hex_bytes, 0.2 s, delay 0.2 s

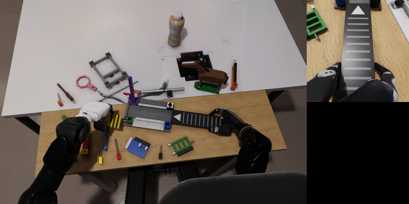R 225 855 338, -64 77 10, 15 -1 99, 58, tips -1 79 174, -2 152 179, -14 100 120, -32 100 119, -50 102 118. L -162 802 324, 26 97 -4, 14 0 99, 51, tips -2 90 167, -6 154 175, 7 102 116, 26 106 115, 44 111 111. Camera 872, 0 90 45, 100 0 0

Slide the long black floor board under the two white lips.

83280182A800800800DCF800800800800800800800800800800800800800800800800800800800800800F73800800800800800800800800800800800800800800800
